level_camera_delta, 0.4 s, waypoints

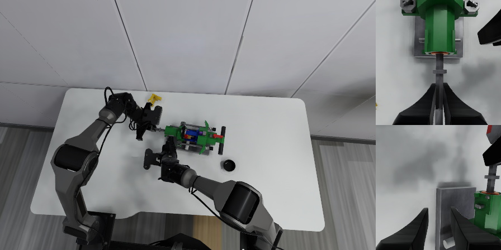R -88 885 245, -12 85 51, 13 -50 86, 29. L -153 868 342, 35 93 -8, -18 -2 -98, 10. Camera 958, -1 92 38, 100 1 0

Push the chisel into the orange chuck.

R500500500500500500501 L516499498500501499490
